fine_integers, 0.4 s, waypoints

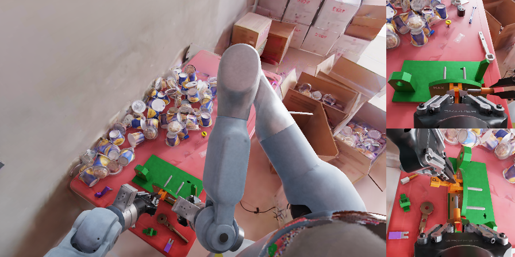R 327 -117 133, 52 -18 -84, 7 -97 25, 12. L 404 -100 152, 5 -64 -76, -100 -8 0, 9. Camera 149 61 906, 34 -50 -80, -82 -57 0
32679,-11742,13339,28068,1983,7747,1209,40444,-9969,15154,18971,-17448,6894,923

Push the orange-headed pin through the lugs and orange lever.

33206,-11796,13060,27974,2070,7870,0,40440,-9978,15164,18979,-17458,6909,0
